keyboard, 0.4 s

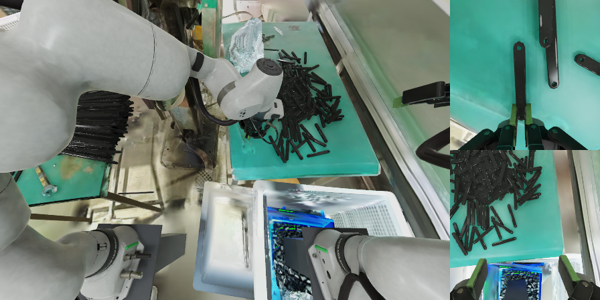R 457 315 273, 3 89 45, 100 -3 -1, 91. L 101 622 363, -3 100 1, 72 3 -69, 12. Camera 690, 0 90 43, 100 0 0

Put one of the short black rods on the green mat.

L> a6 r33 s1 x12
